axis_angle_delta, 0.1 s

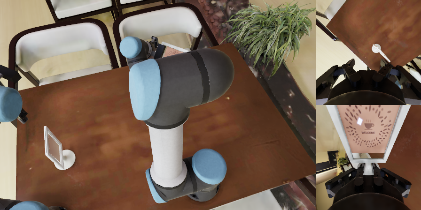R 576 -274 181, 51 -46 -72, -51 51 -69, 23. L 321 285 303, -2 0 -100, -68 -74 2, 85. Camera -188 -54 976, 51 -16 -84, -29 -96 0

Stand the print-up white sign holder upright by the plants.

right position: -2.5 -2.5 0.1; rotation: -0.81 0.54 0.23 4.0; gripper: 0.0
